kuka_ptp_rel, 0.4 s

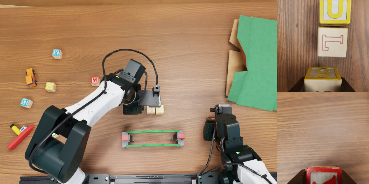R joints 13 50 5 -6 8 12, 214 -229 25, 63 -2 -78, -4 -100 0, 29. L joints -30 103 61 -38 14 59, 273 41 49, 3 -30 -95, -100 0 -3, 29. Camera 37 37 882, 33 1 -94, -2 -100 -1

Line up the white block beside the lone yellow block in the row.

R: GRIP(12.3)
L: PTP_REL {A1 0.29, A2 0.92, A3 -1.07, A4 2.14, A5 -0.12, A6 0.31}
L: GRIP(12.0)
